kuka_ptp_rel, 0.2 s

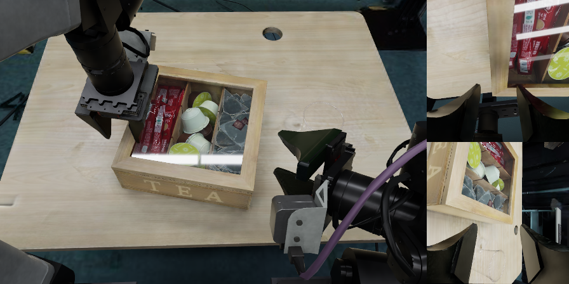R joints -10 14 22 -47 -58 -99, 171 -112 161, 55 77 -33, 52 -1 85, 56. L joints -18 91 71 -64 0 -6, 251 126 114, 10 -3 -99, -20 -98 1, 47. Camera -44 -5 557, 52 -3 -85, -3 -100 1

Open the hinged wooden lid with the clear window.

R: PTP_REL {A1 0.80, A2 -0.12, A3 -0.08, A4 0.74, A5 0.64, A6 0.98}
R: GRIP(55.6)
L: PTP_REL {A1 0.12, A2 0.54, A3 0.50, A4 -1.00, A5 0.08, A6 0.15}
L: GRIP(45.9)
